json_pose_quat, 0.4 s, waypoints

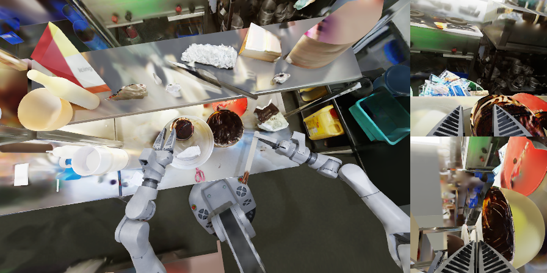R 442 -363 202, 82 52 -24, -21 -13 -97, 2. L 671 10 268, 70 -56 -44, -52 -82 22, 38. Camera 483 -86 920, 12 -6 -99, -50 -87 -1
{"right": {"position": [0.442, -0.363, 0.202], "rotation": [0.540, -0.691, 0.381, -0.293], "gripper": 0.002}, "left": {"position": [0.671, 0.010, 0.268], "rotation": [0.237, 0.830, -0.181, 0.471], "gripper": 0.038}}

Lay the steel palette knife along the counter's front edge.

{"right": {"rotation": [0.540, -0.691, 0.380, -0.293], "gripper": 0.000}, "left": {"position": [0.617, 0.005, 0.279], "rotation": [0.329, 0.797, -0.142, 0.486], "gripper": 0.040}}
